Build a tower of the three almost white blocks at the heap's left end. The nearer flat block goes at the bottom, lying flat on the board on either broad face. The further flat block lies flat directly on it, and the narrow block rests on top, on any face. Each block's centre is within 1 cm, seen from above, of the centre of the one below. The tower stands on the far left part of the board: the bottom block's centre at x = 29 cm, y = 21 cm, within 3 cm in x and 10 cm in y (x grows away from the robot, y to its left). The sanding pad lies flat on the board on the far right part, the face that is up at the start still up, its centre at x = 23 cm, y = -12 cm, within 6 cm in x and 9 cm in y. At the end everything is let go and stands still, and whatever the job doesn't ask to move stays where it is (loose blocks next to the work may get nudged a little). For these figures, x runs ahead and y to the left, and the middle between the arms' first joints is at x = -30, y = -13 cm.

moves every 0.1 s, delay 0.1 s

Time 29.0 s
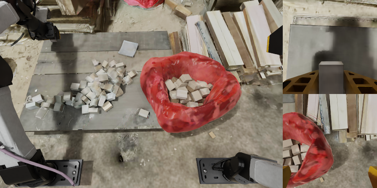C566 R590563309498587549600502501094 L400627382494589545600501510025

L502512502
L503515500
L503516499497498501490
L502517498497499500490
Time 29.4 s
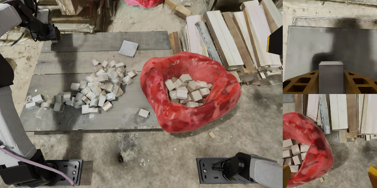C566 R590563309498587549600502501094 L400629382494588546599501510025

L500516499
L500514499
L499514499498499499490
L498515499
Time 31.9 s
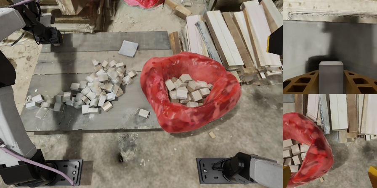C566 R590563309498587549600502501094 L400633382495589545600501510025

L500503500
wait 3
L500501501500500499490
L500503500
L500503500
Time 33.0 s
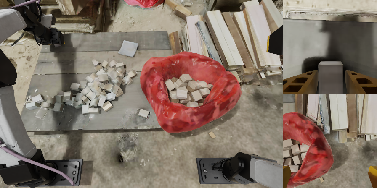C566 R590563309498587549600502501094 L400635382495589544600500510038

hold
hold
hold
L500478496501500500500
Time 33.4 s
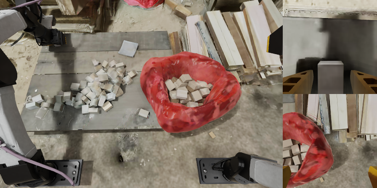C566 R590563309498587549600502501094 L400636382496590544600500510044

L500458492502500501500
L498443482505497502500
L495431476509495503500
L493430470510494504500
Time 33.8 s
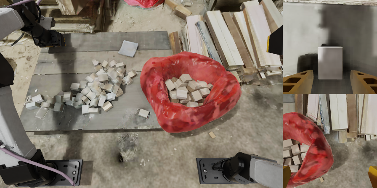C566 R590563309498587549600502501094 L401633376496592539599500510044

L492438467509493504500
L493453466506493504500
L494468462504493503506
L494474460504494503506
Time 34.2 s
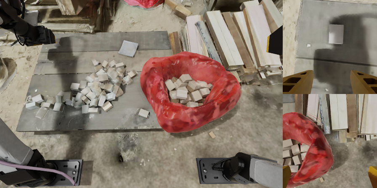C566 R590563309498587549600502501094 L400619365493590543599500515046

L494474460505494503500
L494473460506494503500
L495475459506494503500
L495478460505495503500
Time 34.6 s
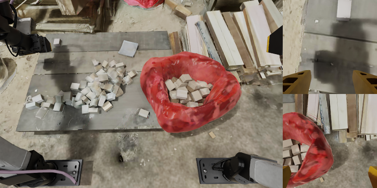C566 R590563309498587549600502501094 L399617353491590543598500519050

L495481460504495503506
L495482459504494503506
L495483460504495503500
L497484460504496503500
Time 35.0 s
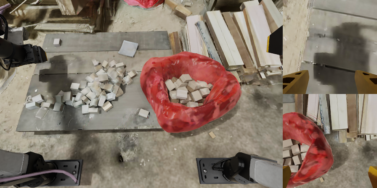C566 R590563309498587549600502501094 L398615338489590542597500523055

L500486459504498502500
L503489457503499501500
L502489472503500501500
L501490471503500501505
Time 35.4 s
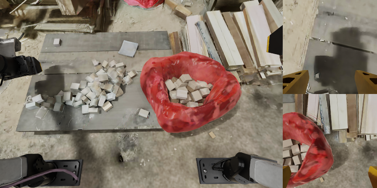C566 R590563309498587549600502501094 L398614324487590543596500528055

L501492465503499501505
L501492461502499501500
L500493469505499503500
L499498476506500503500
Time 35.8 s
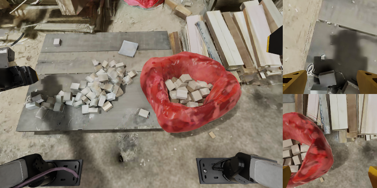C566 R590563309498587549600502501094 L397613314486590542595500531060

L500509484503501502500
L500513492501502501500
L502514496
L502514497499502500500
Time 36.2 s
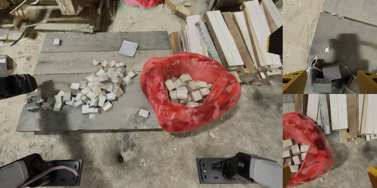C566 R590563309498587549600502501094 L397616309485589544595500532060

L502514496
L502509498
L502507497
L501507499
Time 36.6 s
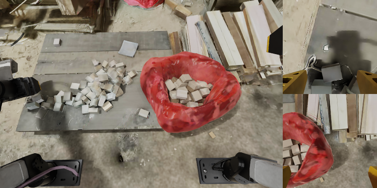C566 R590563309498587549600502501094 L397620308486589543595500531060

L501508498
L502509498
L502509498
L502506498
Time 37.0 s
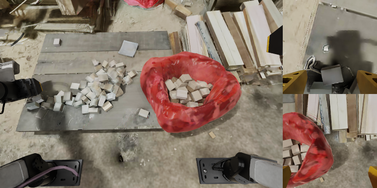C566 R590563309498587549600502501094 L397623308486589543595500531060

L502504497
L502501498
hold
hold
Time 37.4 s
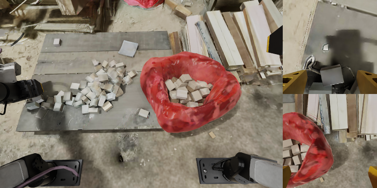C566 R590563309498587549600502501094 L397624308486589542595500531060

hold
hold
hold
L501498500
L500497501
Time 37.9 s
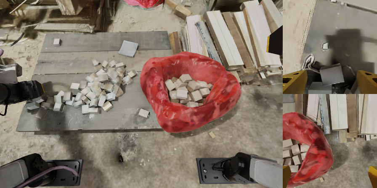C566 R590563309498587549600502501094 L397625308486590542595500531060

L500496501
L500496501
L500496501
L500496501
L500496501
L500496501
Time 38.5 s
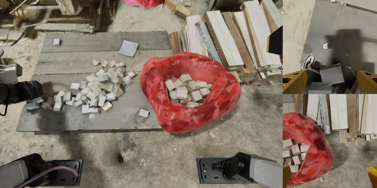C566 R590563309498587549600502501094 L397625308486590542595500530060

L500498501
hold
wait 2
L500507500
L499513500
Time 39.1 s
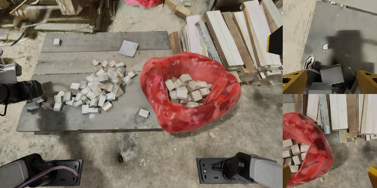C566 R590563309498587549600502501094 L397624308486589544595501530060

L500514498
L500517497497500499500
L500518497497500499500
L500520496496500498500
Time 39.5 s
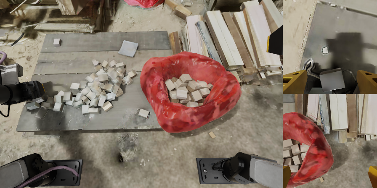C566 R590563309498587549600502501094 L397626309485588546595501530060

L501518496496500498500
L500516497497500499500
L500515497497500499500
L500514496497500499500
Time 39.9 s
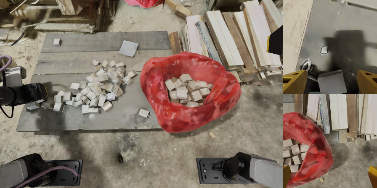C566 R590563309498587549600502501094 L397630309485588545596501530060

L500514496497499499500
L500513496497499499500
L500512496497499498500
L500510496497499498500
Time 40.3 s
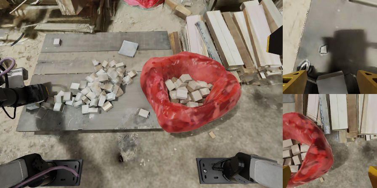C566 R590563309498587549600502501094 L397632309485588545596501529060

L500508497497499499500
L500508497497499499500
L500508497497499499500
L500508497497499499500
L500507497497499499500
L500507497497499499500
L500505498
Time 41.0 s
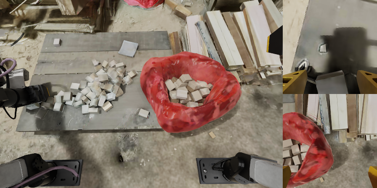C566 R590563309498587549600502501094 L397633308486588544596500529060

L499504498
L499504498
L499503498
L499502499
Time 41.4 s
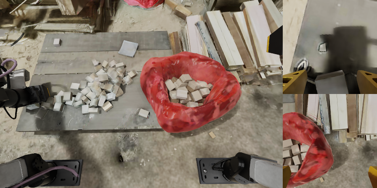C566 R590563309498587549600502501094 L397634308486589544596500529060

L499502498
L499502499
L499502499
L499502498
L499502498
L499502498
L499502499
L499502499
L499502499
L499502499
L499502499
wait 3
L499500499500500500462
L499500499500500500462
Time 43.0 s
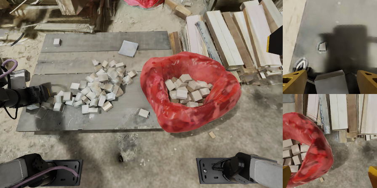C566 R590563309498587549600502501094 L397634308486589543596500529050

L499500499500500500482
L499500500500500500486
L500500500500500500486
L500500500500500500486
L496476508505500502490
L492453517510500505490
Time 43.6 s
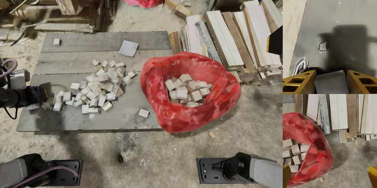C566 R590563309498587549600502501094 L397634308487589543596500530037

L494431526512502505490
L497416535514505506490
L499442542508504504490
L501473546501503502490
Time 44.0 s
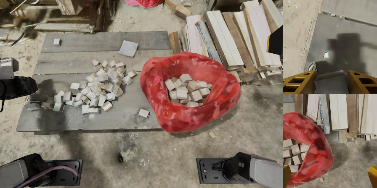C566 R590563309498587549600502501094 L396619313485587547596501529037

L501496538496501501490
L501501537496500500490
L500492542500500501490
L500486550504501502490
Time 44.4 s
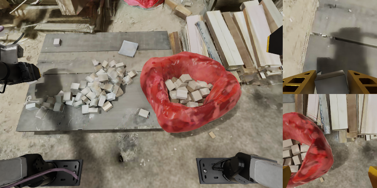C566 R590563309498587549600502501094 L397618325487589543597502525037

L502488549503502501490
L503491548501503501490
L504492545
L504491546502502501490
